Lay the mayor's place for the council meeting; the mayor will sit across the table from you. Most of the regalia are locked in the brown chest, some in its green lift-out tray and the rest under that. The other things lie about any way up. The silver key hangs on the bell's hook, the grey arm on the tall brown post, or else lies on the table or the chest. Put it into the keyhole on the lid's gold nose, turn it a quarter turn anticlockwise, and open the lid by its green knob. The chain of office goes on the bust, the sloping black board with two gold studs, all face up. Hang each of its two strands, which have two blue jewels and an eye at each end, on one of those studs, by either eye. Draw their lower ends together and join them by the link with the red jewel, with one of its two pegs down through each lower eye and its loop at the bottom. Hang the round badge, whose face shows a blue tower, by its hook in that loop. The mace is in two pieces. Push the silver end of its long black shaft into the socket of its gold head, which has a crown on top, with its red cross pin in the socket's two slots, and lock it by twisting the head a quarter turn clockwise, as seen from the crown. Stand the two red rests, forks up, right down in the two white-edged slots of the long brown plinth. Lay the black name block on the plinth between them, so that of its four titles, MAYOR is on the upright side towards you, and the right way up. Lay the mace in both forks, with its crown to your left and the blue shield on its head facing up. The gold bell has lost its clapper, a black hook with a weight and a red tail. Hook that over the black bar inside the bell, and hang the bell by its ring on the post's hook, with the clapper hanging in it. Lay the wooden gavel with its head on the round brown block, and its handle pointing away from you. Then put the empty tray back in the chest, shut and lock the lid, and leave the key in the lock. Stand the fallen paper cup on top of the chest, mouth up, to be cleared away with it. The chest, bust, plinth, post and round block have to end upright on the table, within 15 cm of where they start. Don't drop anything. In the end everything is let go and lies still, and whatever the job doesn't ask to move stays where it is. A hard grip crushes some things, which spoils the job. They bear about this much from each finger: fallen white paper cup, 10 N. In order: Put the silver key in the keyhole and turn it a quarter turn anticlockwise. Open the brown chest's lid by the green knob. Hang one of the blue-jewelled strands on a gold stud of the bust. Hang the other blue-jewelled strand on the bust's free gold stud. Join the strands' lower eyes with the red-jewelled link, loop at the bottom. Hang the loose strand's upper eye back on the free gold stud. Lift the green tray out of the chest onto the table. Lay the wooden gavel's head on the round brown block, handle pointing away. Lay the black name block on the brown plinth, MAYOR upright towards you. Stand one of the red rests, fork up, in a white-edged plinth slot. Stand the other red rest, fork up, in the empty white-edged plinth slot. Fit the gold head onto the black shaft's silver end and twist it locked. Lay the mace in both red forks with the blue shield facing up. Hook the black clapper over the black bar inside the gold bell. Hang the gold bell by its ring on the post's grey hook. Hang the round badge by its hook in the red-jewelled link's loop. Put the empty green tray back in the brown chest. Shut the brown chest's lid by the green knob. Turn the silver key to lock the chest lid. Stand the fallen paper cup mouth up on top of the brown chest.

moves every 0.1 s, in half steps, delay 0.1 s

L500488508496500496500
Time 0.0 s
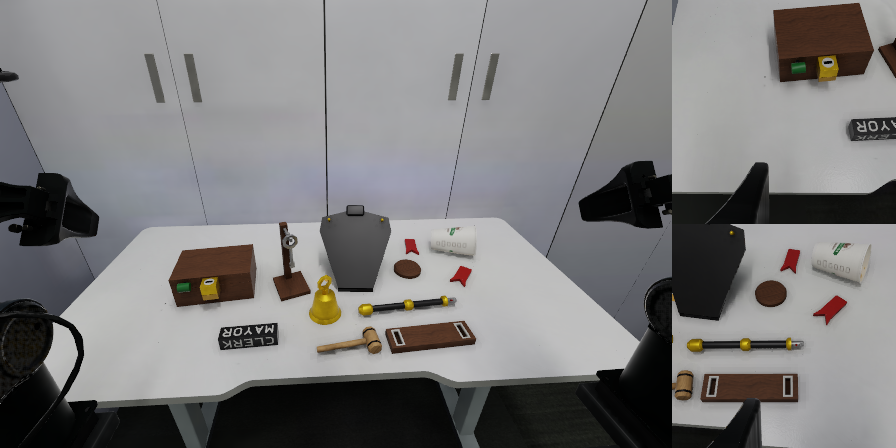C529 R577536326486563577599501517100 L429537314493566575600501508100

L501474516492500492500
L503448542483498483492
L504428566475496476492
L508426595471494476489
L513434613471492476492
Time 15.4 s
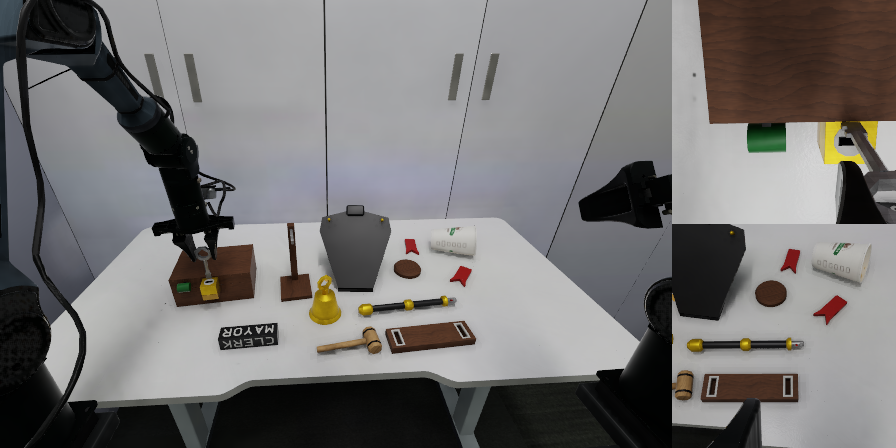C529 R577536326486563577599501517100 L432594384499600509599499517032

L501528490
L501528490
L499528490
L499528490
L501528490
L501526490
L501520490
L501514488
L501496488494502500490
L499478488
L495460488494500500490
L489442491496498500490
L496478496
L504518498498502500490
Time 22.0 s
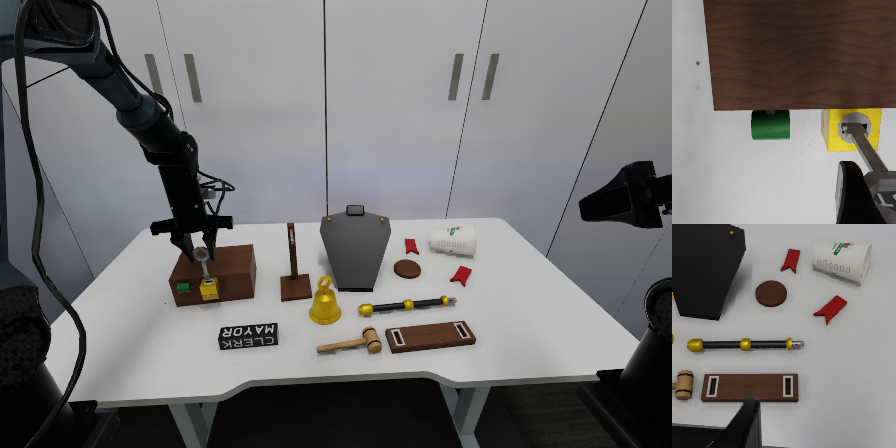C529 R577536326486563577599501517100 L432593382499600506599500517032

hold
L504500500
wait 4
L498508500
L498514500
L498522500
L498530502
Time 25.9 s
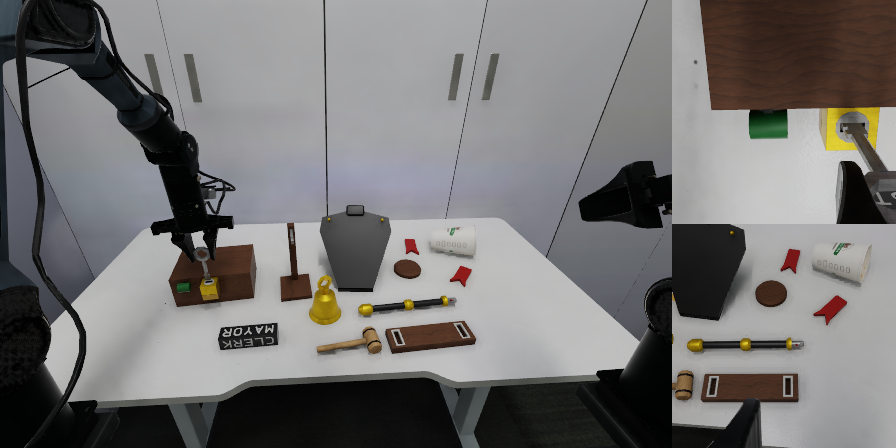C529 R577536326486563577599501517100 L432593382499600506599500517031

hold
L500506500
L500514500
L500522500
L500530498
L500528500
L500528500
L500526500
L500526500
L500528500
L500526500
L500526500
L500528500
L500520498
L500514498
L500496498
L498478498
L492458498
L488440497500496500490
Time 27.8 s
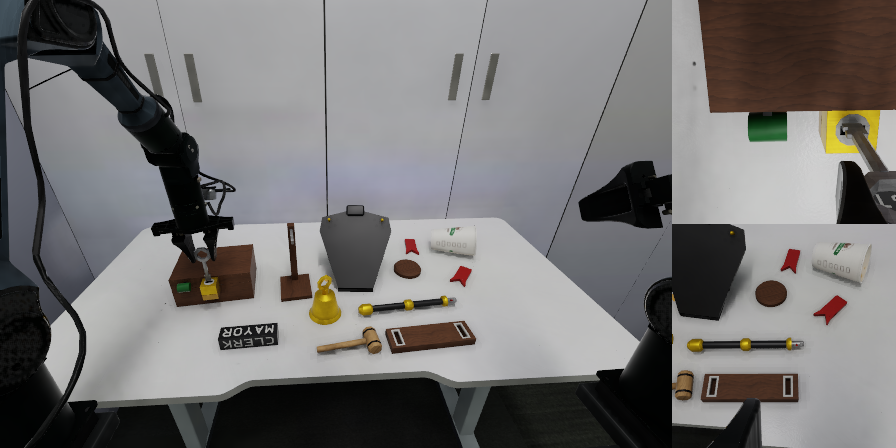C529 R577536326486563577599501517100 L432594382499600506599500517031

L494468500500498500490
L502504504502500500490
L506514504
L504510504
L502504502
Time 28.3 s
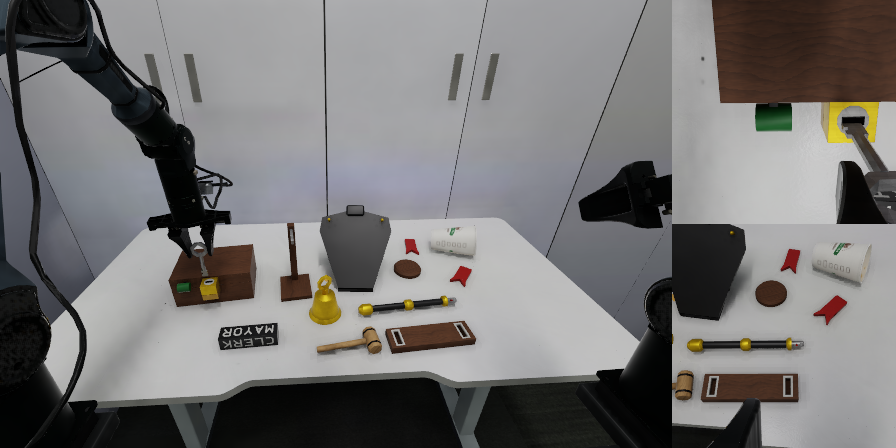C529 R577536326486563577599501517100 L431591382499600506598500518031

hold
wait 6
L502508500
L506518500502502500490
L506516500
L502510498
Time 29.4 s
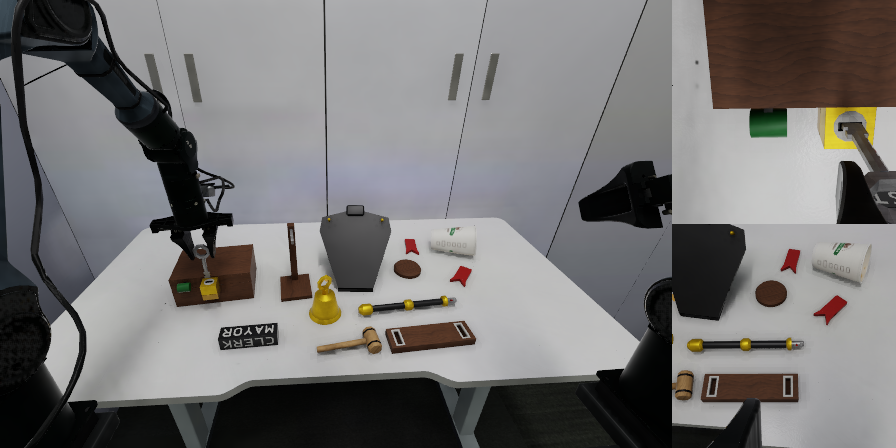C529 R577536326486563577599501517100 L432592382500600506598499518031

L500504498
hold
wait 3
L496502496
L494502496
L496500498
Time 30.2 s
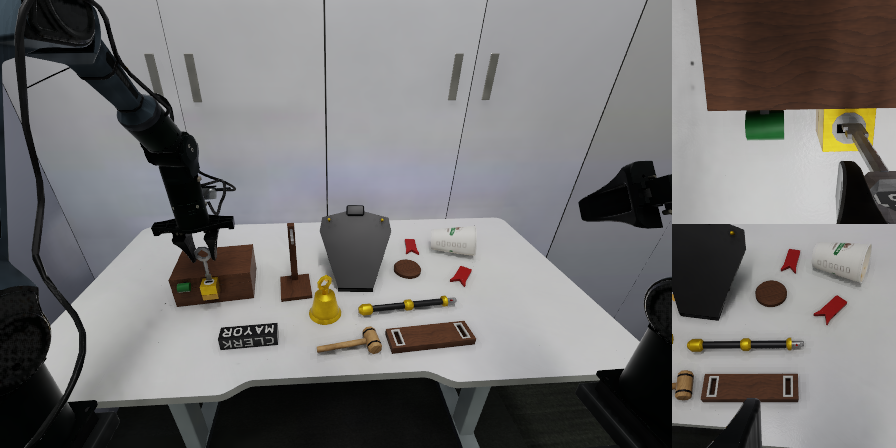C529 R577536326486563577599501517100 L433593382500600506599499517031

L496498500
L496498502
L496498502
L496498502
L496498502
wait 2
L496496502
L498496502
L498498502
hold
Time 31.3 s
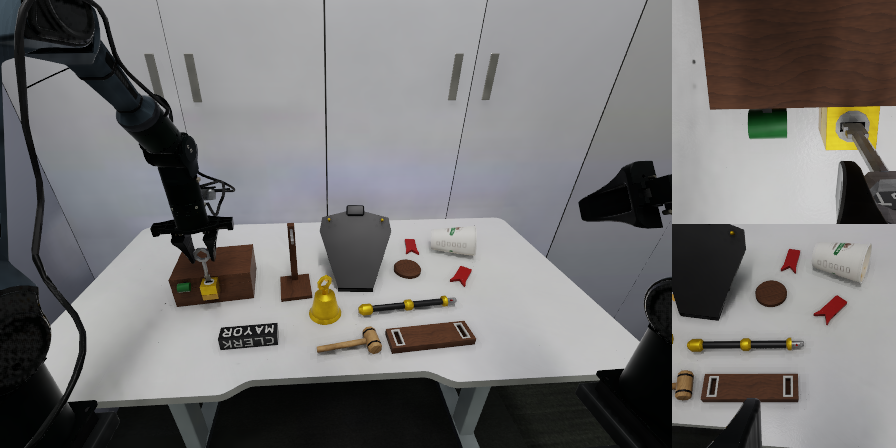C529 R577536326486563577599501517100 L432594382500600506599499517031

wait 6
L500504502
L500510502
L500520502
L500530502
L502526502
L502526502
L502526502
L502526502
L502526502
L502526502
L502526502
L502526502
L502518502
L502510502
L502504502
L502496502
L502498500494498498490
L500500498490498495490
L500502496490498495490
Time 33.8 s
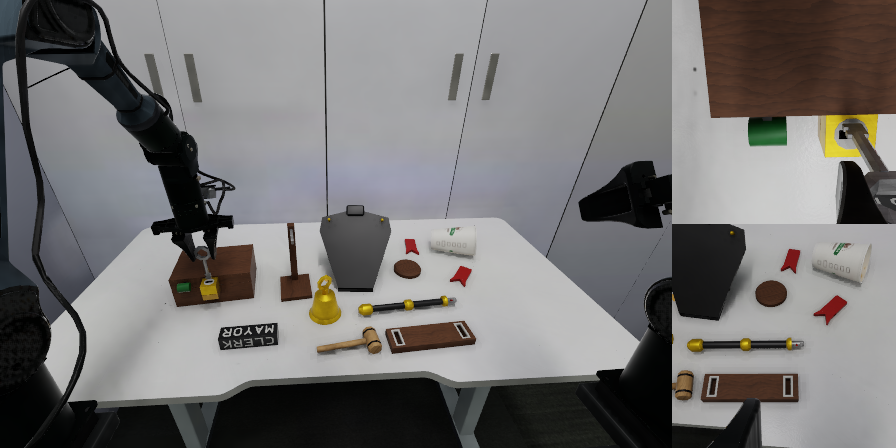C529 R577536326486563577599501517100 L432593383500600507599499517031

L502508492492498496490
L504508492
L504506494
L502506494
L502506496
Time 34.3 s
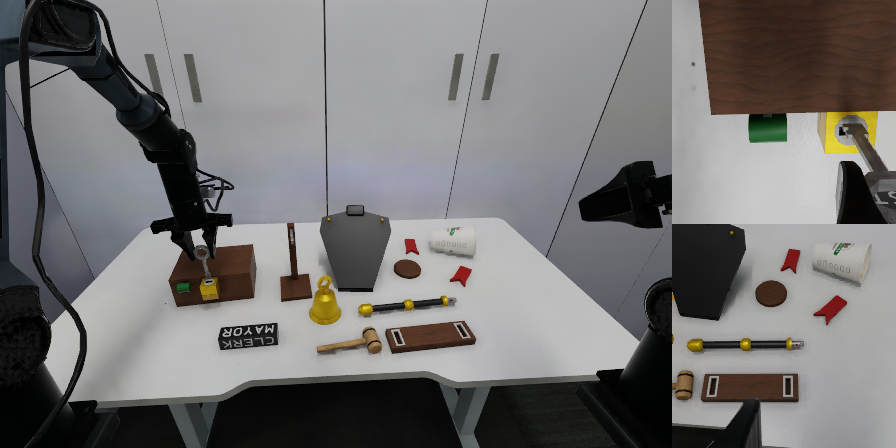C529 R577536326486563577599501517100 L432593383501600504599498517031

L502504498
hold
hold
hold
L502498498
L502498496
L502498498
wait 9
L500498496
L502496496
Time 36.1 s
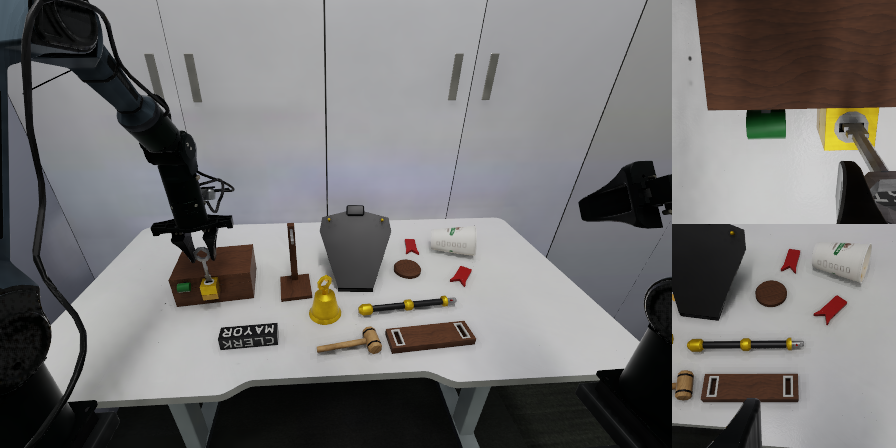C529 R577536326486563577599501517100 L432594382502600503598498518031

L500496498
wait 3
L502506500
L502512500
L502522502
L502530502
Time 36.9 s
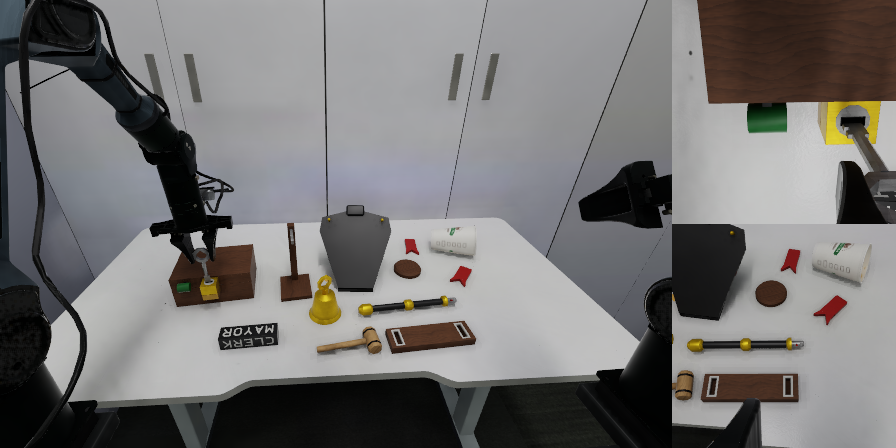C529 R577536326486563577599501517100 L432594381502600502598498518031

L502528502
L502522500
L502516500
L502514500
L502514500
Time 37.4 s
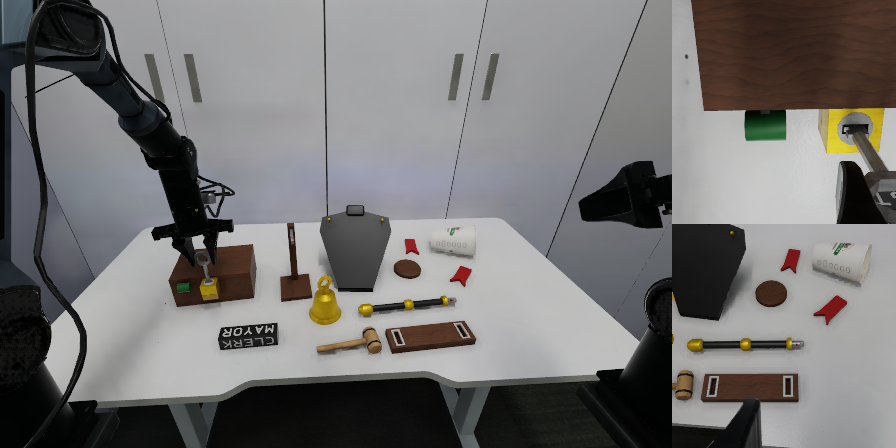C529 R577536326486563577599501517100 L432596382502600503598498518031

L502512500
L502510500
L502506498
hold
hold
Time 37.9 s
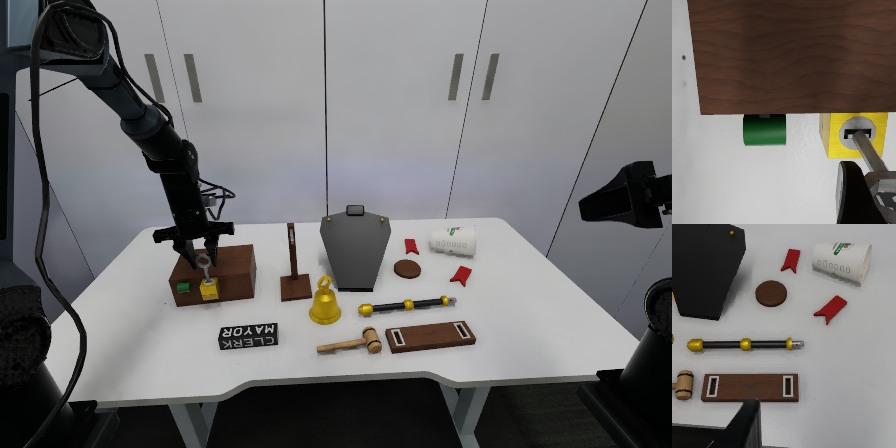C529 R577536326486563577599501517100 L432597382502600503598498518031

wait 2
L498502500500488500490
L498502500500476500490
L498502502500448500490
L498502502498426498490
L498502500498412498490
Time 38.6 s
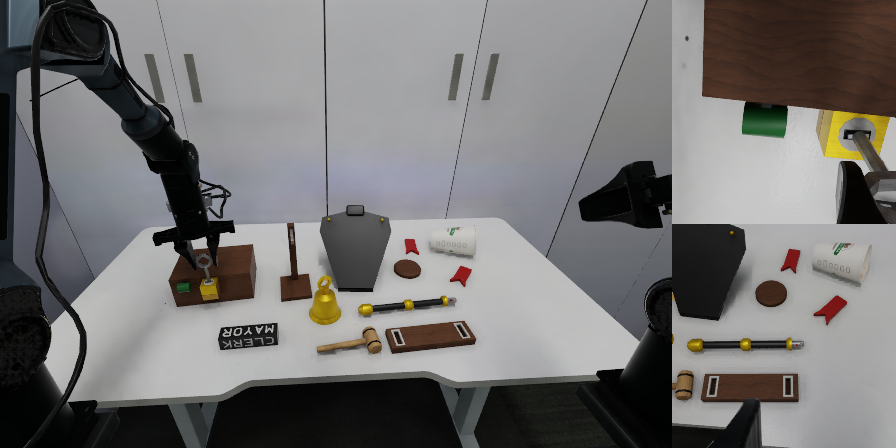C529 R577536326486563577599501517100 L432597382502600503595498531031

L498502500500408498490
L498500500500406498490
L498500500500406498490
L496500500500404498490
L496500500498404498490
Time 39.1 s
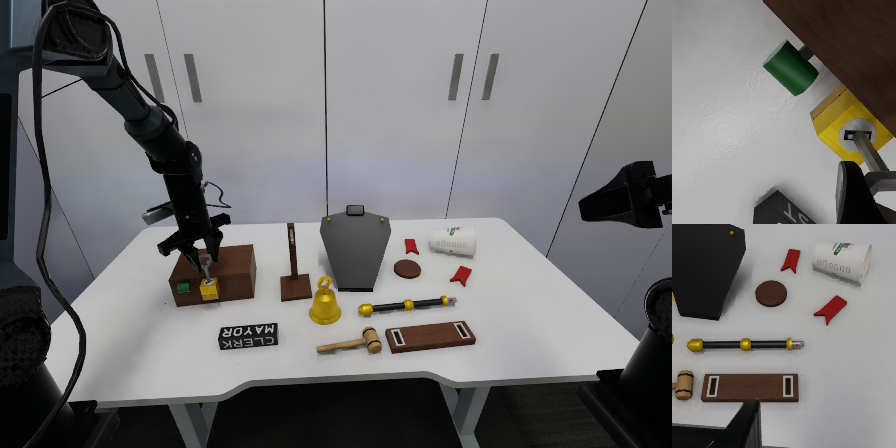C529 R577536326486563577599501517100 L433598382500600503557497582031

L496500500498410498490
L496500500500416498490
L498498502500432500490
L498498502500446500490
L498498502500456500490
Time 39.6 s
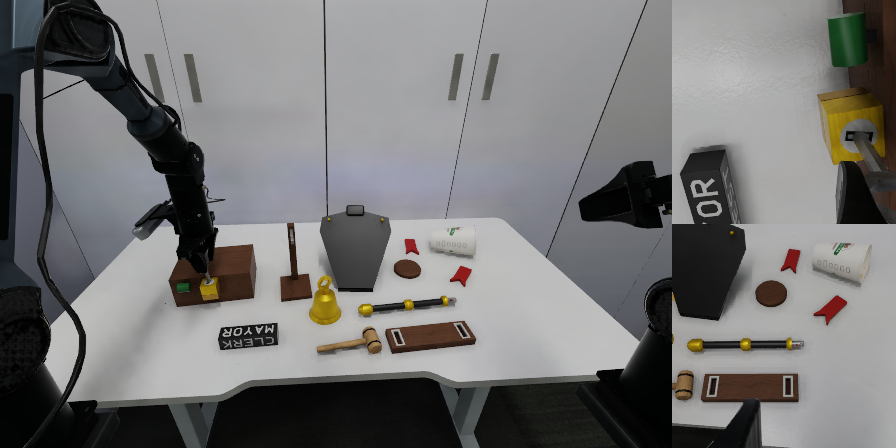C529 R577536326486563577599501517100 L432598382498600503495497600031

L496498502500458500490
L496498502498472500490
L496498502498486500490
L496498502
hold
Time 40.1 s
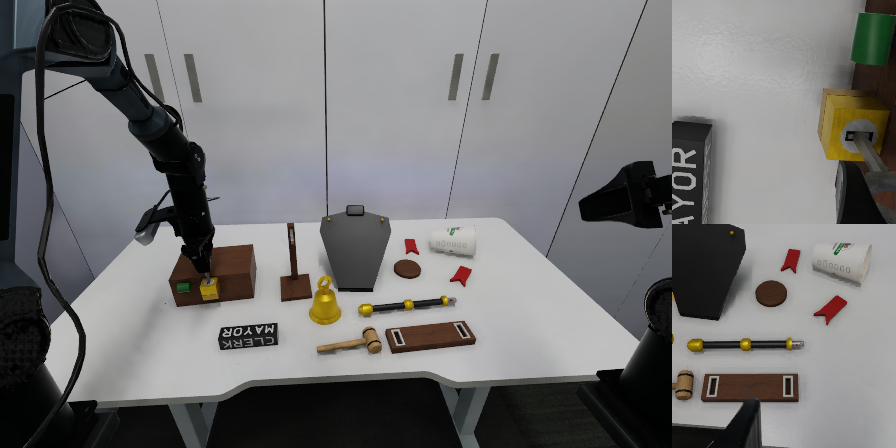C529 R577536326486563577599501517100 L432598383498600503474496597031

L496498502
L496498502
hold
hold
hold
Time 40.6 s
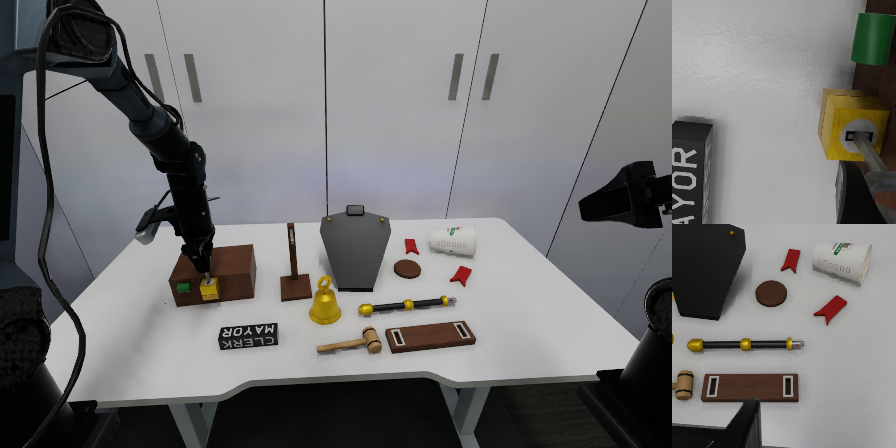C529 R577536326486563577599501517100 L432598383498600502474497597031

hold
L500498500500500500523
L500498500500500500523
L500498500500500500519
hold
hold
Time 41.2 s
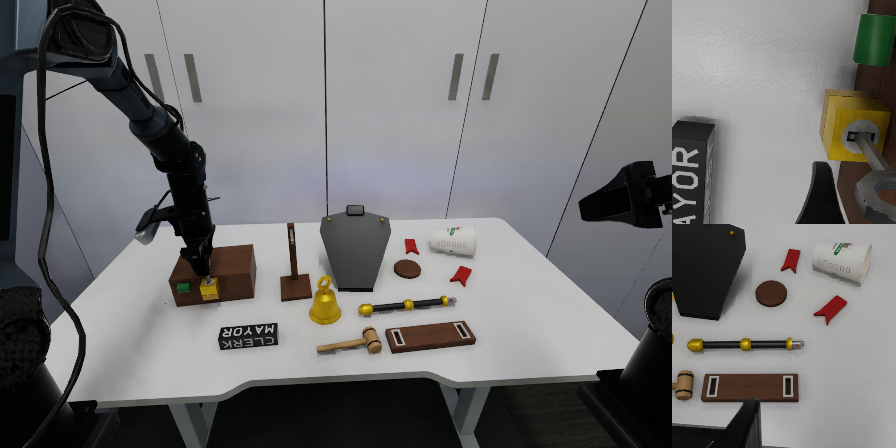C529 R577536326486563577599501517100 L432598382498600502474498596053

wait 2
L500488502
L500476500
L502448498502502500500
L502422496504504500500
L500412474522526501500
L497412452538548500500
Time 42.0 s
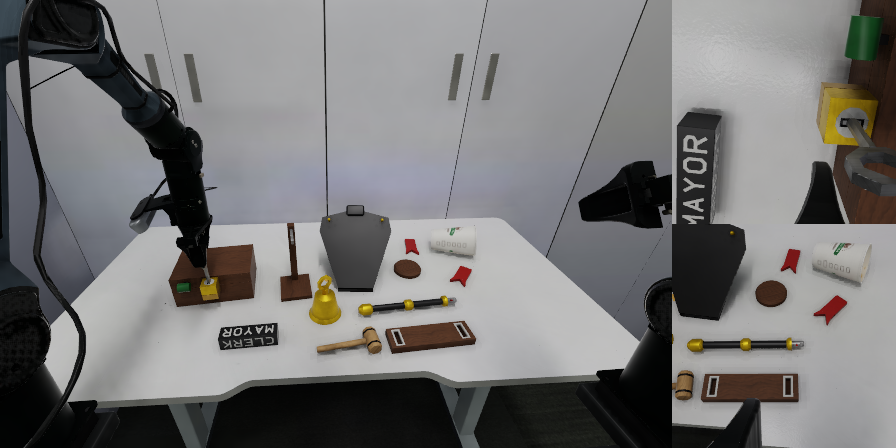C529 R577536326486563577599501517100 L432590381498600503475496597053

L496414440554568507493
L497412450569578514493
L494420466575580527493
L491430475576582537500
L487456487569580552495
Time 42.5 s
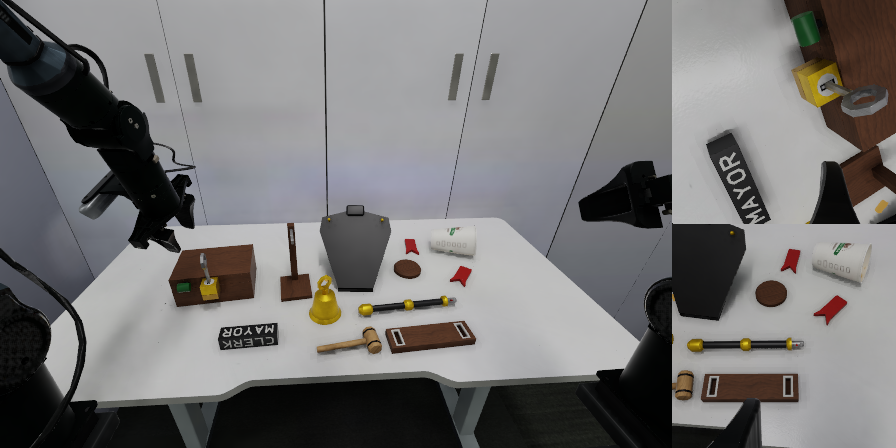C529 R577536326486563577599501517100 L432574370501593536518464592045

L481476491564580564500
L478518501546576573495
L471552510529574582500
L467586522510562575500
L466606526496552566500
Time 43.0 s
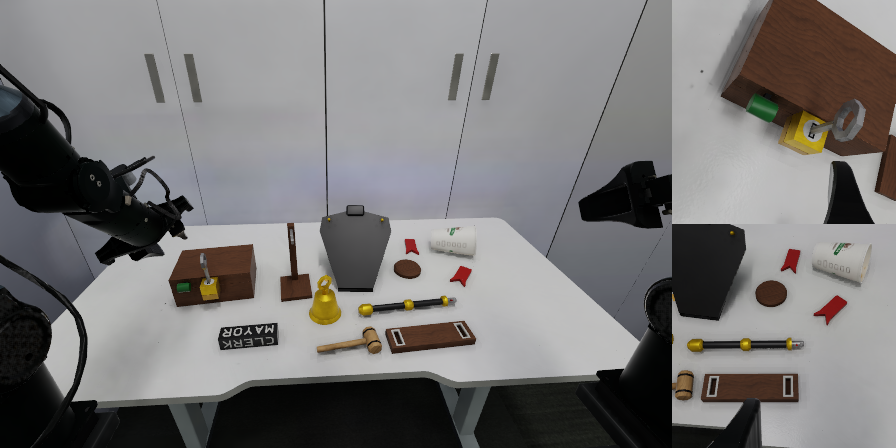C529 R577536326486563577599501517100 L427576368498574567581462544038

L470618532491542556500
L470622540491536548500
L473608550496526536500
L477596553500520526500
L484556537503510516500
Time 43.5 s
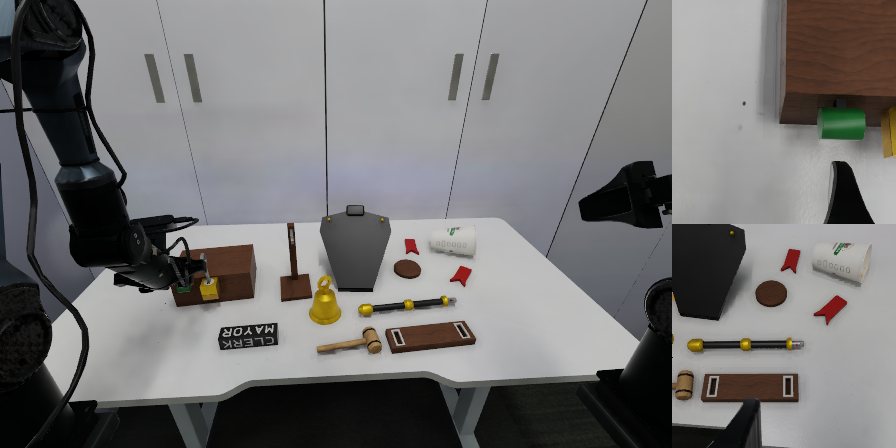C529 R577536326486563577599501517100 L422603373492579561598495519038

L489522521506504508500
L493500510506500504500
L496496506
L496496506
L496496504
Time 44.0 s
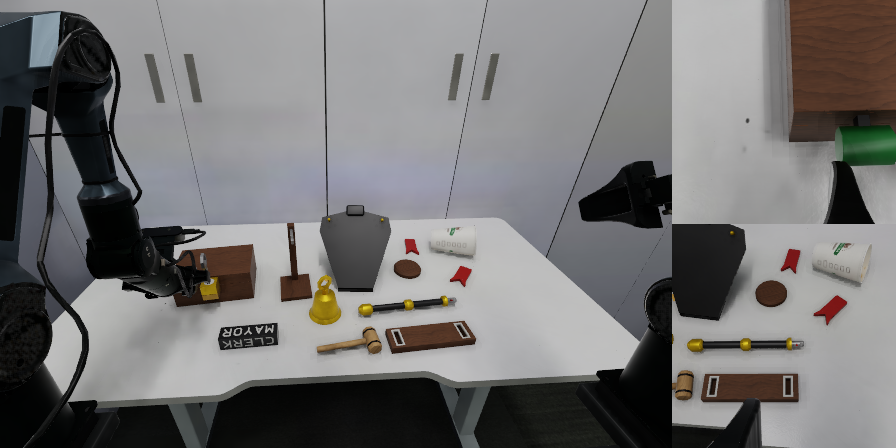C529 R577536326486563577599501517100 L421608376491578562599499516038

L496498504
hold
hold
hold
hold
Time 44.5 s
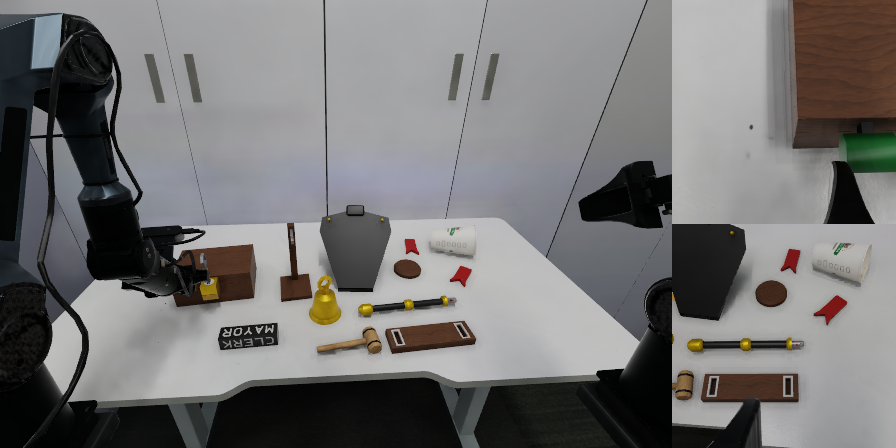C529 R577536326486563577599501517100 L421608377490577563599500516038

L497508510
L497514520
L497520524
L497524522
L497518512
L498510504
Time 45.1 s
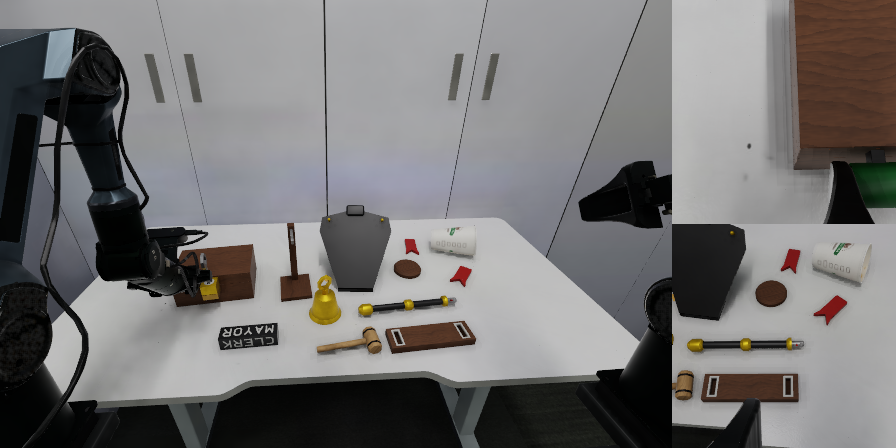C529 R577536326486563577599501517100 L420610381489576564599500517038

L500504500498500500462
L502504498498500500462
L504504498498502500477
L502504498498502500477
L502504498498500500477
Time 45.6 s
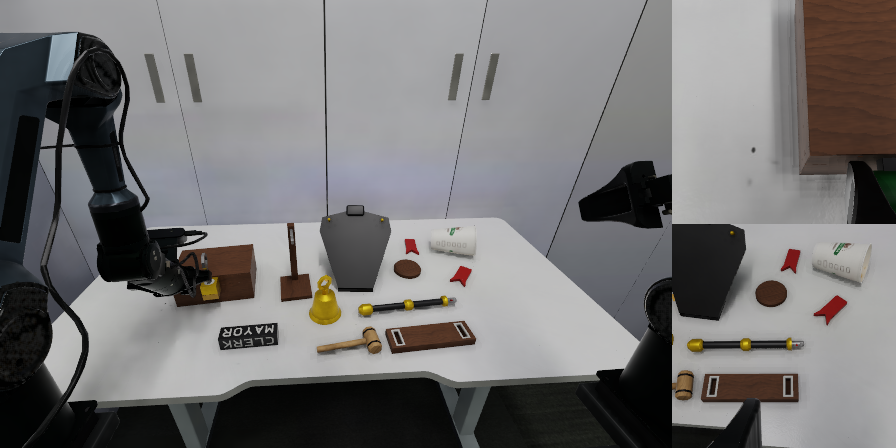C529 R577536326486563577599501517100 L419611381489576564598500517024

L502498498
L504490498500502500490
L502474500504502500490
L502458502508502500490
L501432514516502503490
L499412524524500503490
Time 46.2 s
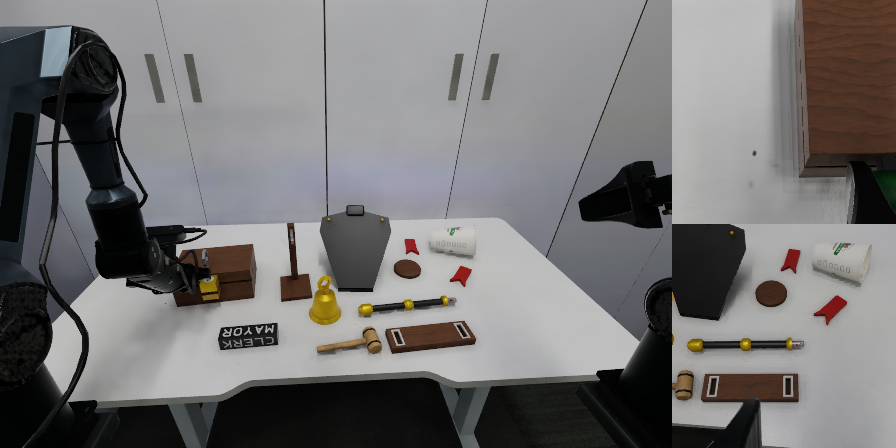C529 R577536326486563577599501517100 L419608382489575565598500517024

L496406538526500504490
L493406548528500506490
L491410558528500506490
L490412568528500506490
L487416581530500506490
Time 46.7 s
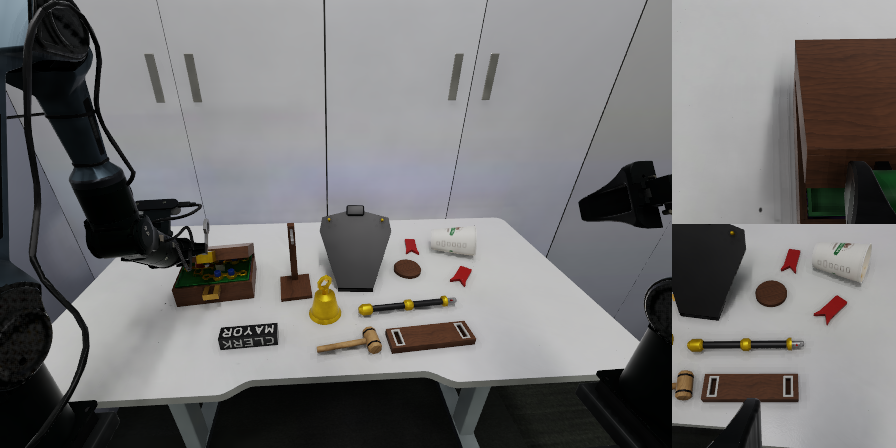C529 R577536326486563577599501517100 L418595388487566574598500517024

L484418593534500506490
L482428599534500506490
L482444597530500504490
L484466591526500504490
L485478589524500503490
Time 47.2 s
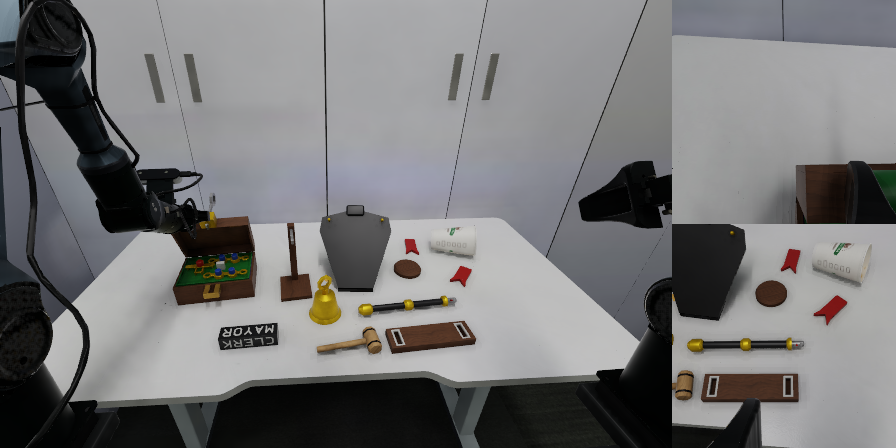C529 R577536326486563577599501517100 L415583405485552584598500517024

L487492579522500503490
L488500569520502503490
L491506556516502503490
L491508546514500503490
L498506526508502500490
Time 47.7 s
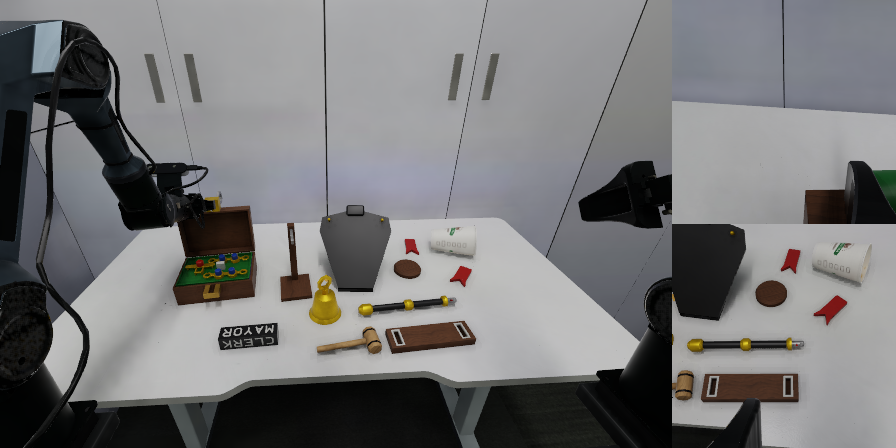C529 R577536326486563577599501517100 L412581422484538591598500517024

L499504510
hold
hold
hold
hold
hold
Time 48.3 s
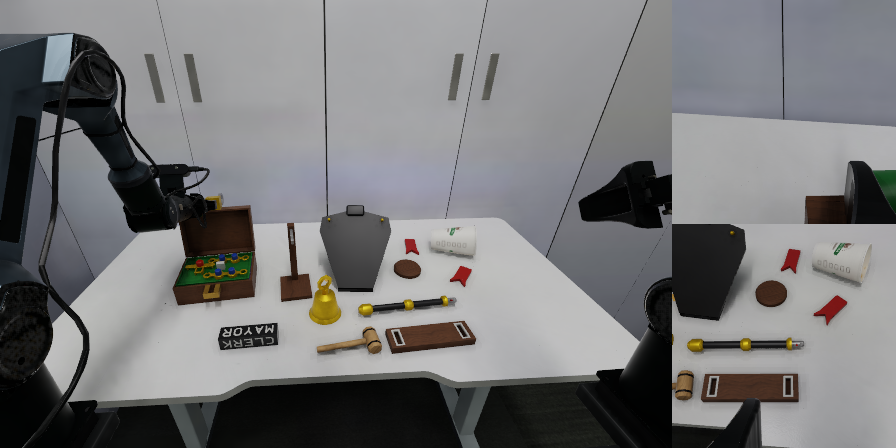C529 R577536326486563577599501517100 L412582425484535592599500517024

hold
hold
hold
L502502498500498500515
L502502498500498500515
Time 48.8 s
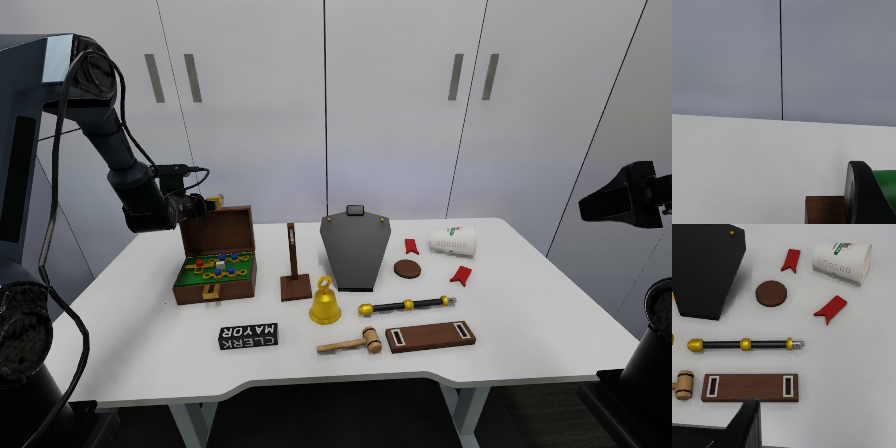C529 R577536326486563577599501517100 L412582425484535593599500517024

L500502498500498500512
L498496500
L498494502
L498492502
L502490492
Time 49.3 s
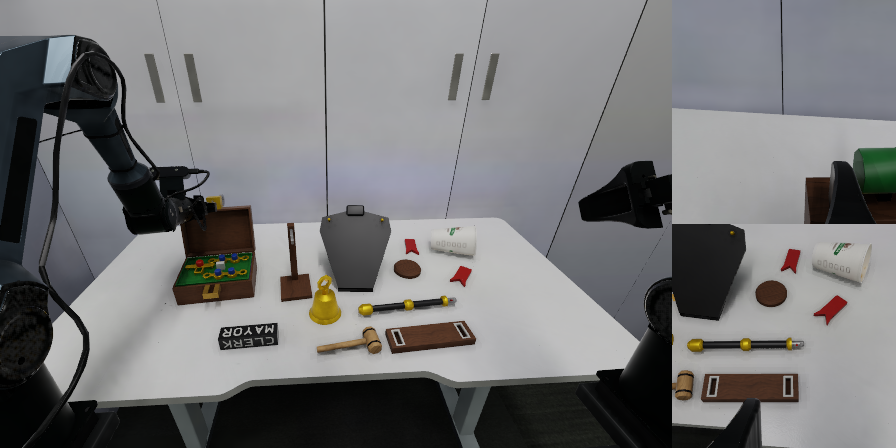C529 R577536326486563577599501517100 L412583424484536592599500517037

L507486480
L515474459500502496500
L519458445502500494500
L540420468499494456500
L562388500495488422500
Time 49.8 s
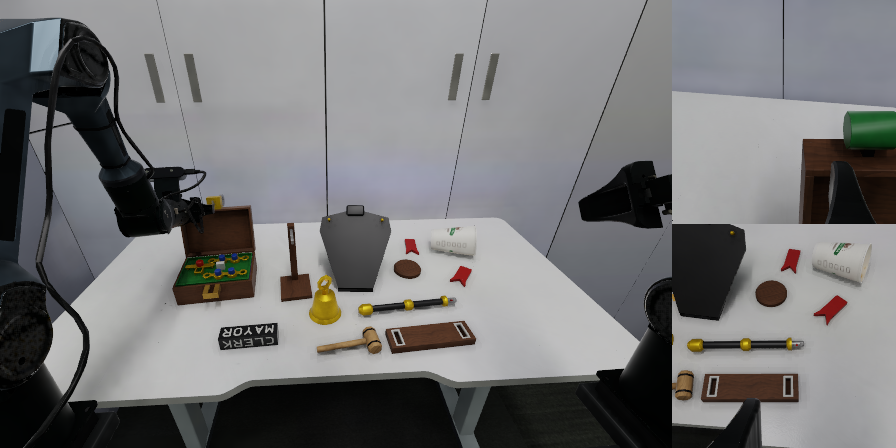C529 R577536326486563577599501517100 L414581417485538591598496518037

L574384508482476397494
L578396501472472392494
L575436480458464397495
L568468466448458405500
L561506458443458422495
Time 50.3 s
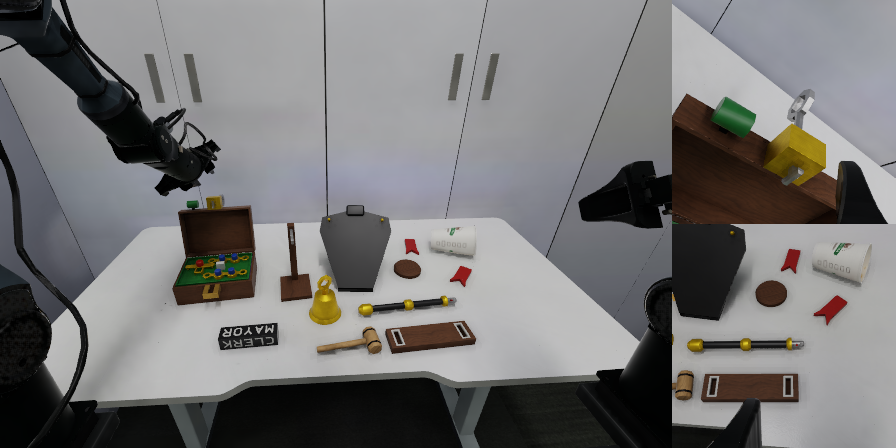C529 R577536325486563577599501517100 L427561416498558582569442543031

L540518460453464447500
L535536456445458453500
L527570450434450462500
L529608444420444463500
L526642439417442475500
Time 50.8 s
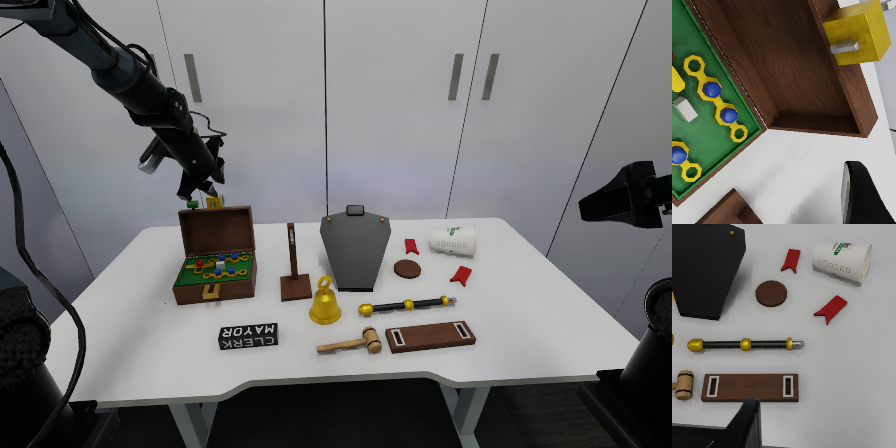C529 R577536325486563577599501517100 L435566409504582558529444577027

L520652439419448485500
L515646447428454496500
L509640452436460500500
L504616468460474504500
L497594482480488503500
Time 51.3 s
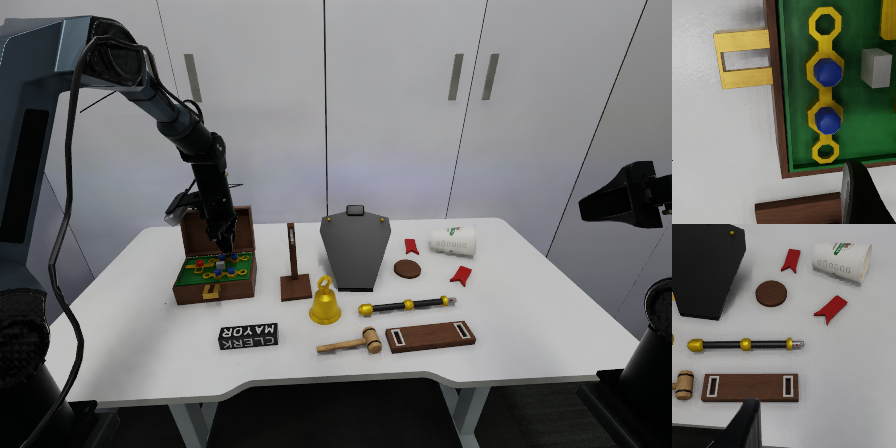C529 R577536325486563577599501517100 L440599398501600507488493599027

L496552492492496504500
L496520502
L498502508
L498496508
L498498504
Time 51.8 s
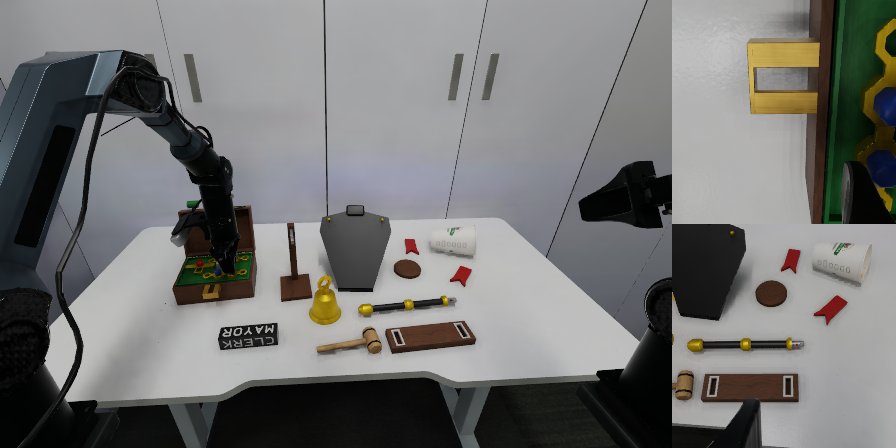C529 R577536325486563577599501517100 L440609396500600500484500599027

hold
hold
hold
hold
hold
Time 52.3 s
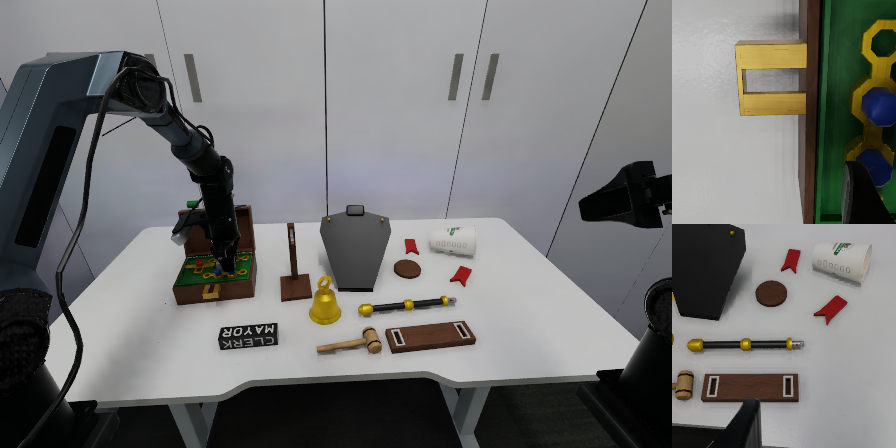C529 R577536325486563577599501517100 L440608397500600501484499599027

L502514496498502498500
L506528494
L506524496
L504514498
L504504500502502498473
L504500500502502500473
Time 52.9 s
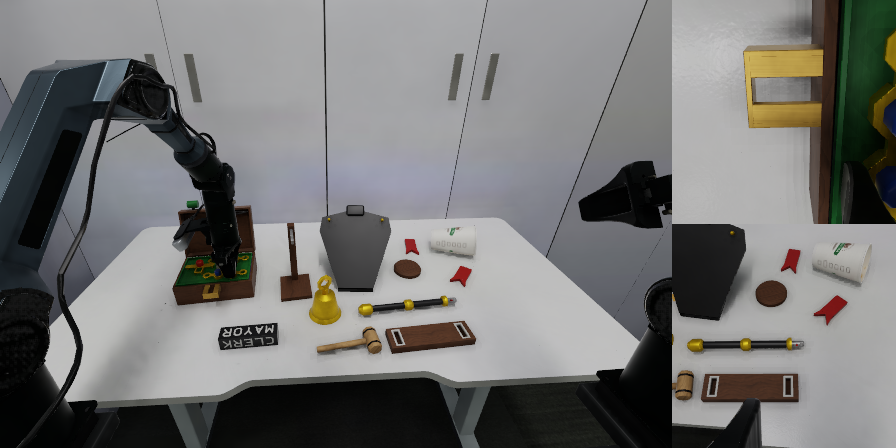C529 R577536325486563577599501517100 L440612395499600499485501599027

L504500498500502500487
L504500498500502498487
L504500498500502498487
L502490498
L502480498
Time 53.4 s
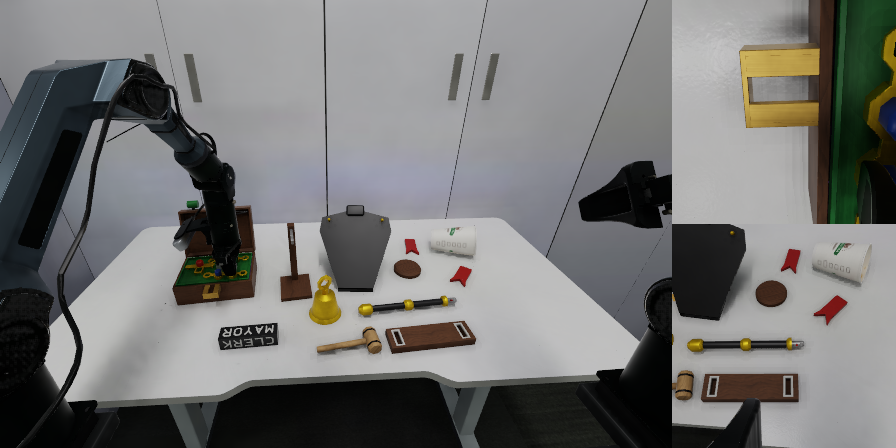C529 R577536325486563577599501517100 L440612396499600499486501599013

L502452498
L504426502502502500490
L521390511505524510490
L539366516507546518490
L558356528512570527490
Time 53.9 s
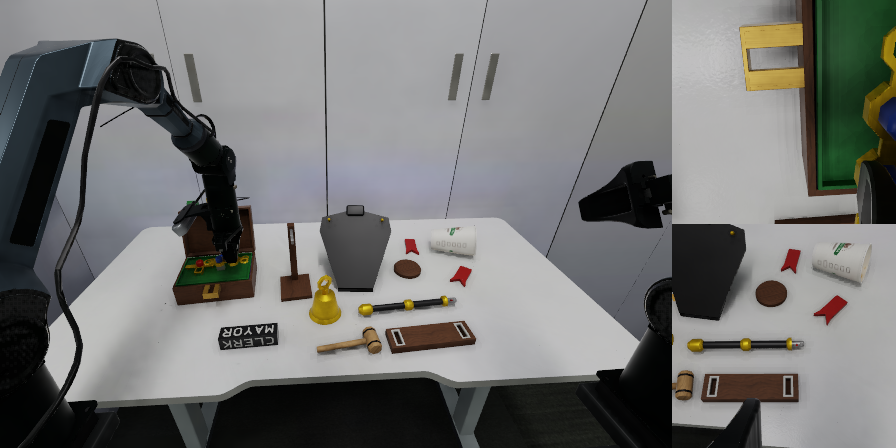C529 R577536325486563577599501517100 L443601397498600501493498600013

L570356536516582531490
L588378541520592537490
L602398544522598541490
L618430541524600541490
L628454540526600542490
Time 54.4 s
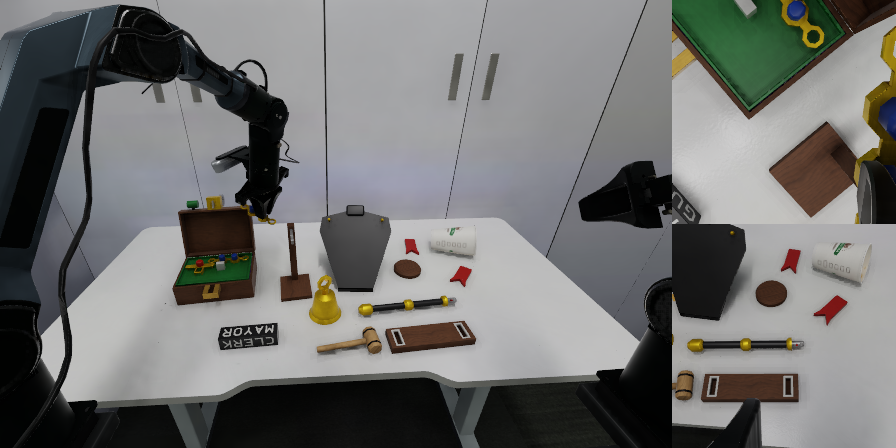C529 R577536325486563577599501517100 L463577405483596521554491583013

L634486532526596542490
L639504526528592540490
L643520519530586536490
L643528513530582532490
L642540505530576530490
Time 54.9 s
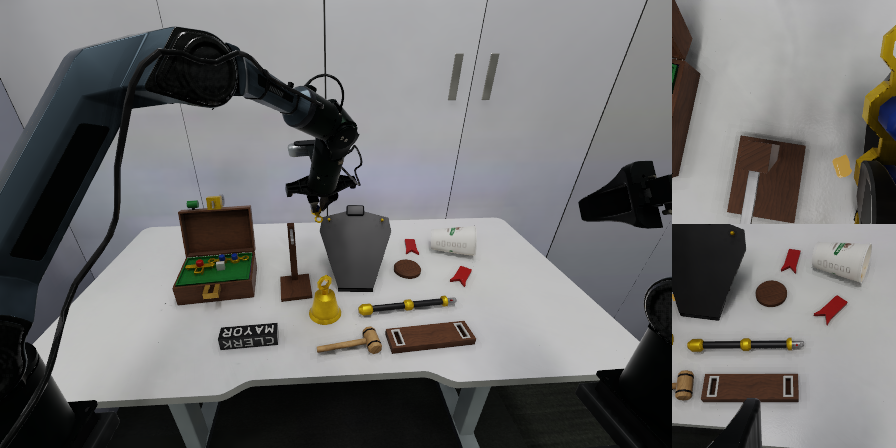C529 R577536325486563577599501517100 L489577408482587546594501535013

L638548498531570526490
L635554490531566524490
L633558486529562522490
L592552510521540513490
L552544533516522507490
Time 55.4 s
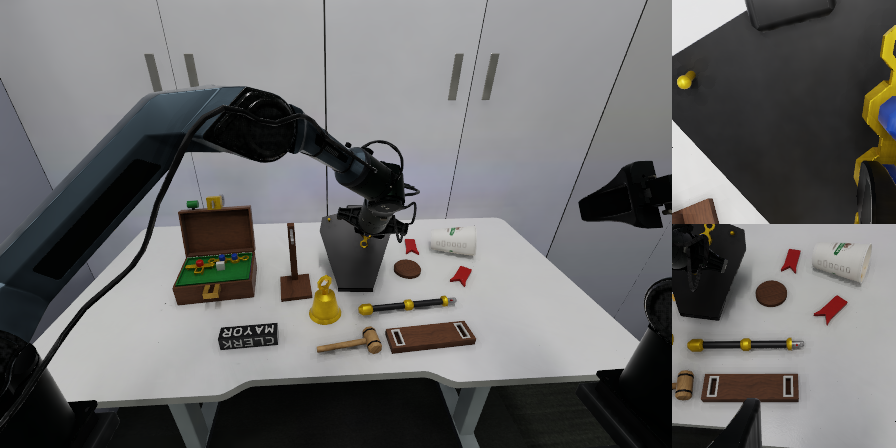C529 R577536325486563577599501517100 L518591405496575566597519484013

L518518537510506501490
L498498530506500500490
L495486522
L497484518
L499486514
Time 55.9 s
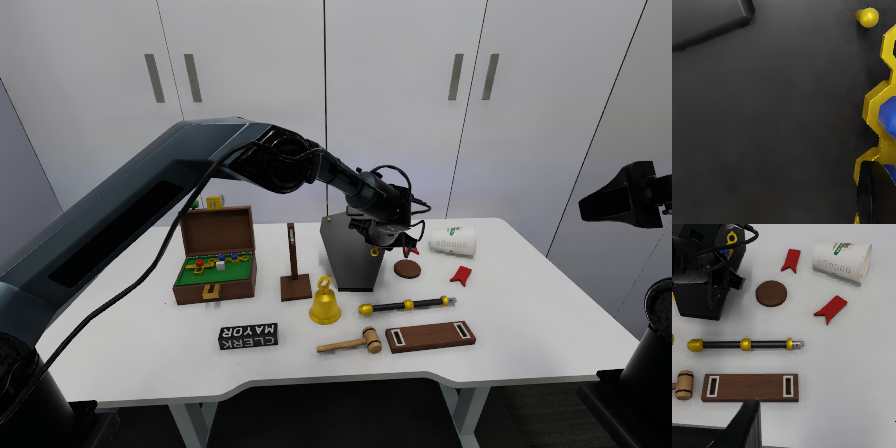C529 R577536325486563577599501517100 L525598407502572570594523474013

L497488512
L495490510
L496494508
L496496506
L498496504
